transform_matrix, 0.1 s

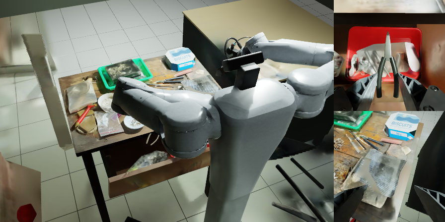R 468 -223 151, 58 21 -79, 34 -94 0, 78. L 283 -13 -40, 27 -1 -96, -2 -100 1, 33. Camera -481 446 984, 67 -27 -69, -38 -92 0
right matrix: 0.746 0.335 0.576 0.468 0.263 -0.942 0.208 -0.223 0.612 -0.004 -0.791 0.151; gripper: 0.078
left matrix: 0.963 -0.016 0.269 0.283 -0.014 -1.000 -0.010 -0.013 0.269 0.006 -0.963 -0.040; gripper: 0.033

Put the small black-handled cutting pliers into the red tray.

right matrix: 0.745 0.336 0.576 0.467 0.263 -0.942 0.209 -0.223 0.613 -0.004 -0.790 0.151
left matrix: 0.964 -0.013 0.264 0.296 -0.013 -1.000 -0.003 -0.012 0.264 -0.001 -0.965 -0.076; gripper: 0.000
